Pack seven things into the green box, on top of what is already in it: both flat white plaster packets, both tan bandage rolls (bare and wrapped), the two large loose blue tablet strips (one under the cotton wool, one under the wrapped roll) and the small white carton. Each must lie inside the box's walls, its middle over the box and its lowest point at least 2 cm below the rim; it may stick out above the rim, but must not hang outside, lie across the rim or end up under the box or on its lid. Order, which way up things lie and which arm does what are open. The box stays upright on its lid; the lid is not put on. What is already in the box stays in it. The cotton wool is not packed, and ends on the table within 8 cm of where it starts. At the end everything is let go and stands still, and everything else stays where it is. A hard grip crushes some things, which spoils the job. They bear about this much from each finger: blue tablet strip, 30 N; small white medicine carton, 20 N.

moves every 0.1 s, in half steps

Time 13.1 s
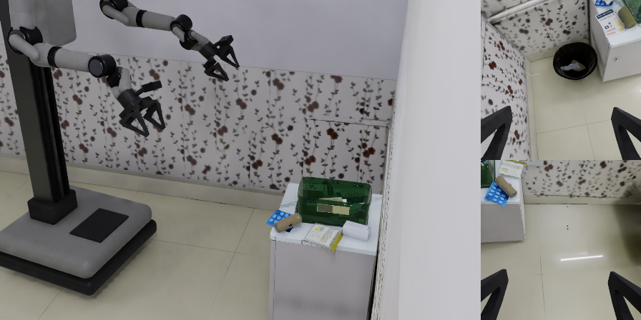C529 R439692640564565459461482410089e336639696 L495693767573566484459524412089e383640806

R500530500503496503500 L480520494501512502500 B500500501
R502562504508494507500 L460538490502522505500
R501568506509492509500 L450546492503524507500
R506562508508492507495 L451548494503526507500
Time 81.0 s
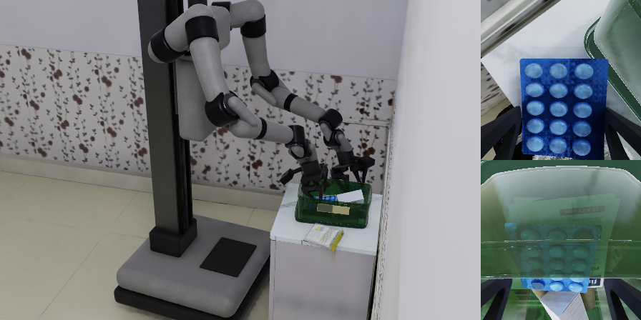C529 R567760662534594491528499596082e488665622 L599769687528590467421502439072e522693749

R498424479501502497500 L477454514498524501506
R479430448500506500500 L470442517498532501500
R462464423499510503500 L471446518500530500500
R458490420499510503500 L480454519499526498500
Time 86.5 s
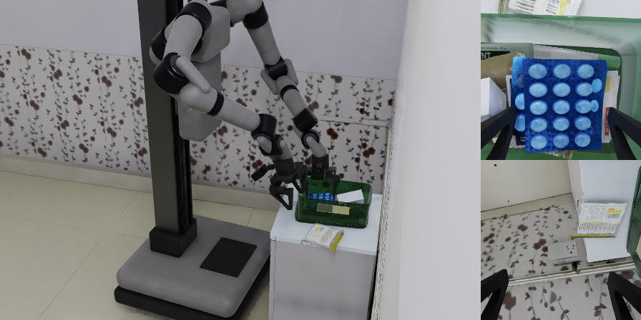C529 R541735615530595491545494589088e459633604 L565762662504595468402510519082e532682750

L503442492
L509426516
L515428546
L517460573504500500504
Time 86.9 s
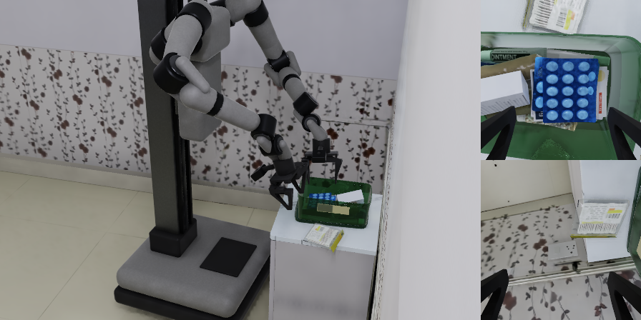C529 R541735615530595491546494589088e459633604 L567748664505594466403512520082e535677757

L518486581
L515498578
L513492575502498499505
L509488568501500502505
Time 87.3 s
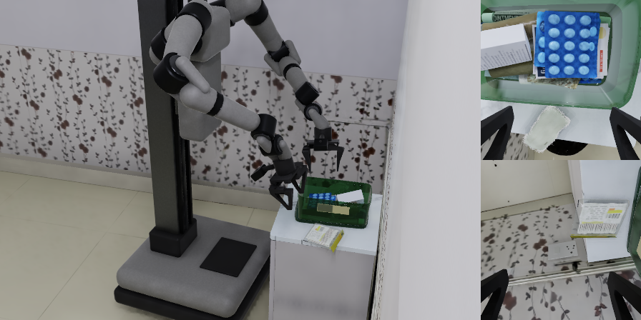C529 R541735615530595491546494589088e459633604 L569745679505594467403512519087e535671768

L511488565
L508494544
L503466540
L502434547
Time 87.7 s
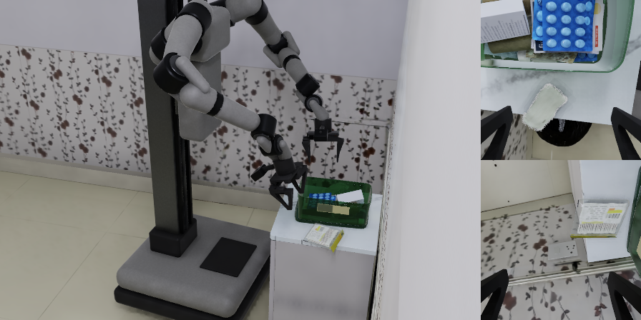C529 R541735615530595491546494589088e459633604 L569740687503594467403511520088e534666776

L511450537
L515484520
L499504507
L497506503
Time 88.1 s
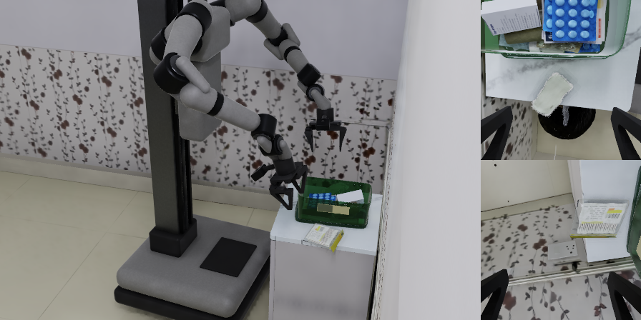C529 R541735615530595491545494589088e459633604 L572735691506594467403513520088e534661780

L496504502
L497504503
L497504503
hold
hold
